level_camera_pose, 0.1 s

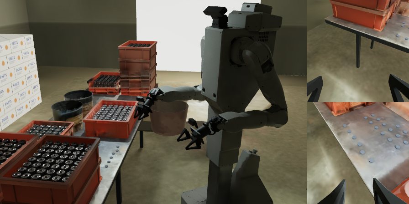R -103 743 1742, -55 53 -65, -76 -1 64, 36. L 156 728 1362, -85 38 -36, -39 0 92, 89. Base. Camera 919, 0 34 94, 100 0 0
R474686685445553435424499564036 L539682591415538464461500592089 B500500500

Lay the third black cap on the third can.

R471688678454557432418500557037
